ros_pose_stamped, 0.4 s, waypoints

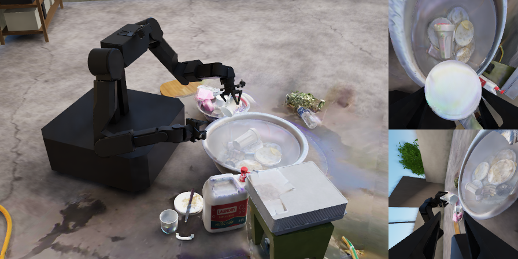R 414 -70 343, 51 84 -18, 6 -25 -97, 44. L 462 271 295, 35 -34 -87, 72 -50 49, 82. Camera 871 -1465 1331, -28 78 -56, 94 34 0
right_pose: {position: {x: 0.4138, y: -0.0701, z: 0.3432}, orientation: {x: -0.756, y: 0.139, z: -0.228, w: 0.598}}
right_gripper: {position: 0.0437}
left_pose: {position: {x: 0.4620, y: 0.2705, z: 0.2951}, orientation: {x: 0.861, y: 0.442, z: 0.083, w: 0.240}}
left_gripper: {position: 0.0815}

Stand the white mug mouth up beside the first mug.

right_pose: {position: {x: 0.4212, y: -0.0655, z: 0.3422}, orientation: {x: -0.758, y: 0.138, z: -0.231, w: 0.595}}
left_pose: {position: {x: 0.4612, y: 0.1757, z: 0.3210}, orientation: {x: 0.812, y: 0.442, z: 0.056, w: 0.377}}
left_gripper: {position: 0.0407}
